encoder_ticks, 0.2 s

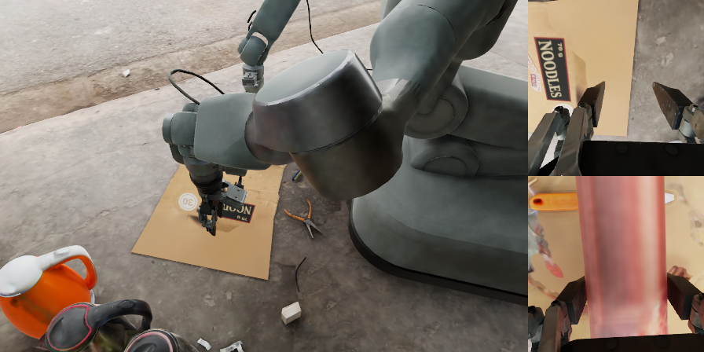R joints 10 58 -101 70 39 -15 -30, 441 -202 68, -1 15 -99, 100 7 0, 74. L joints -10 -25 78 -97 45 -40 47, 380 342 198, -1 0 -100, -6 100 0, 55. Camera 149 762 869, 17 -66 -73, -97 -24 -1
2167,2706,902,2845,2492,1876,1708,74,1930,1767,2930,940,2563,1593,2584,55

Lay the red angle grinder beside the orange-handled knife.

2178,2750,877,2836,2435,1917,1684,33,1930,1767,2930,940,2563,1593,2584,57
